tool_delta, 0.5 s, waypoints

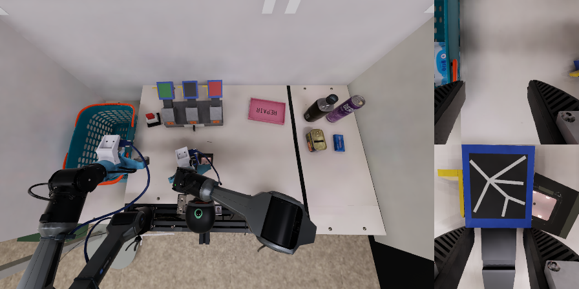R -109 676 78, -8 97 22, 94 0 34, 55. L -322 577 108, 0 93 38, 100 0 -1, 68. Camera 698, -1 96 28, 100 1 0

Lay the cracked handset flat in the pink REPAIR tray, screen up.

R500501497500501500445 L500500500500500500499
